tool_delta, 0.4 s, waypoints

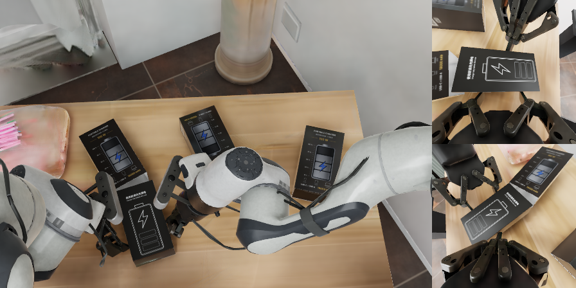R -105 1213 418, -45 89 0, 29 14 95, 0. L -222 1236 396, 45 89 -1, 32 -18 -93, 87. Camera 1274, 0 89 46, 100 0 0

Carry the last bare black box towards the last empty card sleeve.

R519490508500500498501 L517504502498508504501
